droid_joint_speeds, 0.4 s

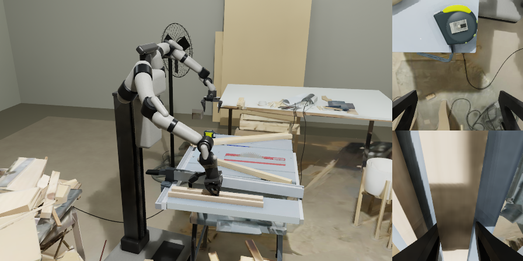R joints -50 43 -59 -61 -107 -50 0, 491 -324 14, 22 3 -98, -13 99 0, 37. L joints -96 95 -115 -92 11 -13 -54, 208 453 154, 3 -17 -99, -99 -15 0, 89. Camera 886 -1646 819, -33 88 -34, 94 35 0

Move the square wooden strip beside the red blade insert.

[-0.04, 0.06, -0.03, -0.08, 0.07, -0.02, -0.04, 0.57, 0.00, 0.00, 0.00, 0.00, 0.00, 0.00, 0.00, 0.00]
